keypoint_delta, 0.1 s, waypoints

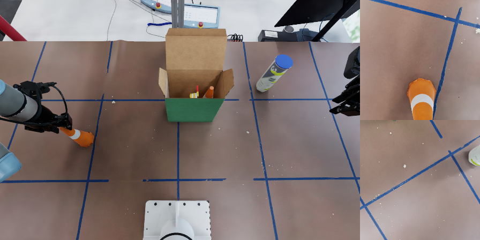R 496 476 229, 0 100 0, 50 0 87, 40. L -445 624 197, 0 100 0, 97 0 25, 46. Camera 796, 1 94 35, 100 -1 0

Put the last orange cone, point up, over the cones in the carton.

R499499500503501504499501496 L500500500460500490538500510
